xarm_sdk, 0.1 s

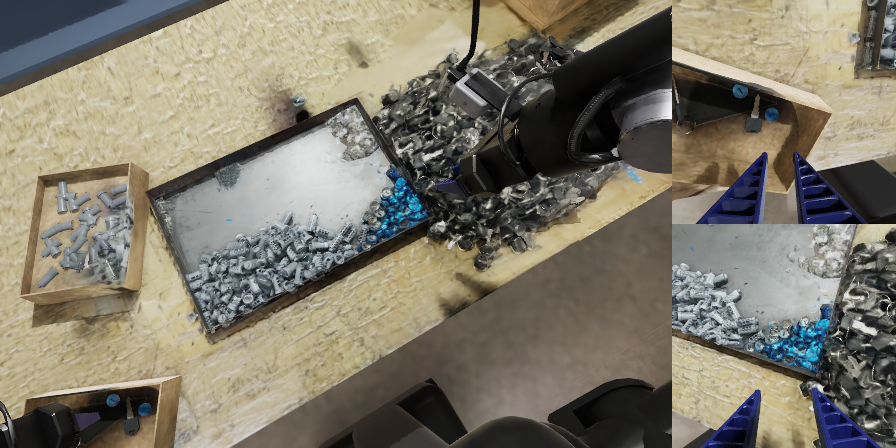R 361 -257 203, 36 32 -87, 28 -93 -23, 40. L 324 325 137, 9 -25 -97, -3 -97 24, 22. Camera 235 3 757, 25 -15 -96, -50 -87 1
right.set_servo_cartesian([361.2, -256.6, 203.2, -165.4, -25.3, 10.3])
right.set_gripper_position(327)
left.set_servo_cartesian([324.2, 325.3, 136.9, 165.8, -5.3, -0.4])
left.set_gripper_position(180)

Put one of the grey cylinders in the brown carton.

right.set_servo_cartesian([358.8, -262.2, 202.3, -165.1, -25.0, 10.0])
right.set_gripper_position(332)
left.set_servo_cartesian([324.3, 325.2, 136.9, 165.9, -5.3, -0.5])
left.set_gripper_position(191)
